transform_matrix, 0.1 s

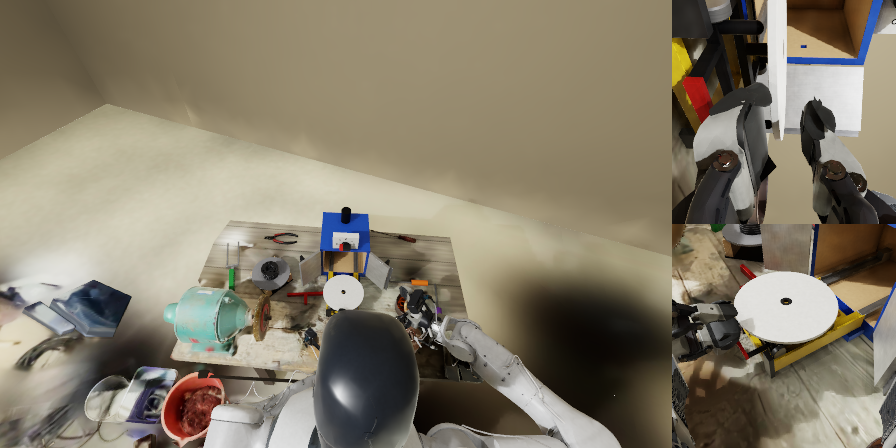R 412 -129 201, 48 86 -15, 87 -48 1, 119. L 406 26 90, 100 0 -7, 7 1 100, 17. Camera -42 31 1106, 65 4 -76, 9 -100 2
right matrix: 0.066 0.875 0.480 0.412 0.131 -0.485 0.865 -0.129 0.989 0.006 -0.147 0.201; gripper: 0.119
left matrix: 0.003 0.074 0.997 0.406 1.000 0.006 -0.003 0.026 -0.006 0.997 -0.074 0.090; gripper: 0.017

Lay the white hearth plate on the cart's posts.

right matrix: 0.065 0.875 0.480 0.412 0.132 -0.484 0.865 -0.129 0.989 0.007 -0.147 0.201; gripper: 0.120
left matrix: 0.038 0.044 0.998 0.395 0.999 -0.013 -0.037 0.026 0.011 0.999 -0.044 0.100; gripper: 0.059
